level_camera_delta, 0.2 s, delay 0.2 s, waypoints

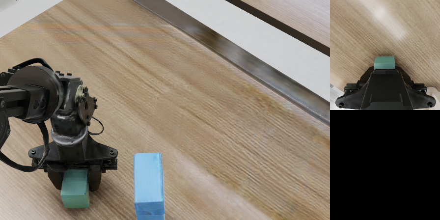R -109 574 348, -2 100 -2, 100 2 0, 30. Camera 596, 0 78 62, 100 0 0

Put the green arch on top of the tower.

R504452503503499499487
